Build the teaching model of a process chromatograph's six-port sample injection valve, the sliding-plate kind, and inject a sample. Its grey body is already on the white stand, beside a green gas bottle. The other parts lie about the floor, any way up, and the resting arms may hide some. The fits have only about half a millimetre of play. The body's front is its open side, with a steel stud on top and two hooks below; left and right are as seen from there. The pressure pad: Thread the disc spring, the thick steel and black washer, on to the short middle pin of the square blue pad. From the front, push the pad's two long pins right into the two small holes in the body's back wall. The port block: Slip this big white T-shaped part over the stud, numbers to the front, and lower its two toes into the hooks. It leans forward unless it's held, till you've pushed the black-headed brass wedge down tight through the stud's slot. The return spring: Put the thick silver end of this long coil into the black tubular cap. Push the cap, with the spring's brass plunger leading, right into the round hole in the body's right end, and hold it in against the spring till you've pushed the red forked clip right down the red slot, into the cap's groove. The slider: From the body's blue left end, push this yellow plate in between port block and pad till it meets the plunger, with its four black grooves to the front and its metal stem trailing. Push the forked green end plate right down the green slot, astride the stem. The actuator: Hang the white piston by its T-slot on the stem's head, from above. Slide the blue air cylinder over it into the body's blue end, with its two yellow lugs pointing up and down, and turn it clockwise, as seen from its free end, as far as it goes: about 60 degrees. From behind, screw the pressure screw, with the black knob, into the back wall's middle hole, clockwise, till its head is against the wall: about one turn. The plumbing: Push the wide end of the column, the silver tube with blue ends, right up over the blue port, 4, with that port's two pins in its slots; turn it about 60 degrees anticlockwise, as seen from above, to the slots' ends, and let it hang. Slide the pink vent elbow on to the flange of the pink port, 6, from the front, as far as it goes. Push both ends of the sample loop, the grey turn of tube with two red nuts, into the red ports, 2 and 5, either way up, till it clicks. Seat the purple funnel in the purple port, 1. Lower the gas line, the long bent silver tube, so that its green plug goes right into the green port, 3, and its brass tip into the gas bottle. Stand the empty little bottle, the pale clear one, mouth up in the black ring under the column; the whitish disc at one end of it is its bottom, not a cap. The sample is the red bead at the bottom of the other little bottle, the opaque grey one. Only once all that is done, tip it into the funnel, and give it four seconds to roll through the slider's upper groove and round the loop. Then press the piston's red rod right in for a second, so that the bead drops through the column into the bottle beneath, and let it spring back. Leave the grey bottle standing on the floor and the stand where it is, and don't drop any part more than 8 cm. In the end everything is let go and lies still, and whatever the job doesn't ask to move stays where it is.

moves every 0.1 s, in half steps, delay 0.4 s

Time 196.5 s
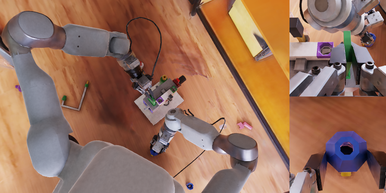C578 R507849246470582451415500552046e582726243 L505774303548563439422500438008e409660330

L501510502
L501504502
hold
hold
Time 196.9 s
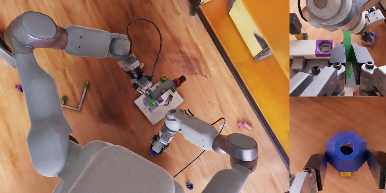C578 R507849246470582451415500552046e582726243 L505776303548563439421500438008e410662330

L501510502501498502490
L501518502
L501520502
L499522503
